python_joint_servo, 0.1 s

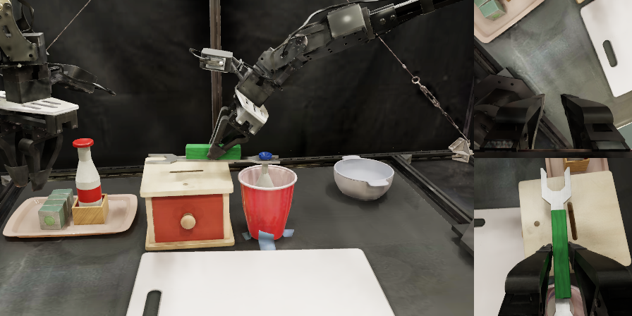R joints -23 8 13 24 31 -33, 155 25 156, 5 65 -76, 100 -9 -1, 16. L joints 4 -30 37 1 83 -52, 17 277 178, -1 1 -100, -56 -83 0, 20. Camera -585 74 441, 92 -11 -37, -12 -99 0
right.servo_j([-0.407, 0.148, 0.228, 0.415, 0.540, -0.575])
right.gripper.move(0.016)
left.servo_j([0.066, -0.524, 0.648, 0.014, 1.449, -0.915])
left.gripper.move(0.020)

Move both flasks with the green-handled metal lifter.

right.servo_j([-0.407, 0.161, 0.246, 0.425, 0.531, -0.598])
right.gripper.move(0.000)
